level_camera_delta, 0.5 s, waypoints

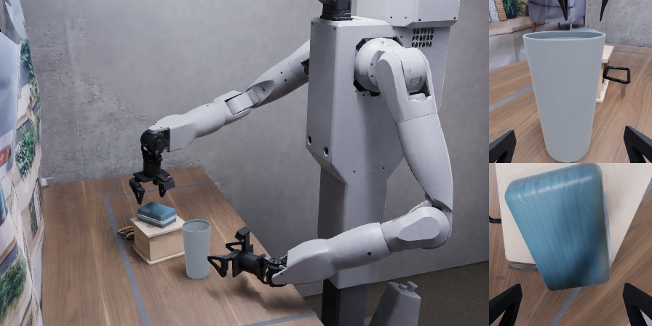R -318 744 1696, -11 99 9, -73 -2 -68, 89. L -75 834 1478, -82 2 58, 58 0 82, 89. Base. Head 0 55. Camera 936, 0 34 94, 100 0 0

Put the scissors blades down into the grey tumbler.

R492515524490520486501 L529475454491514491501
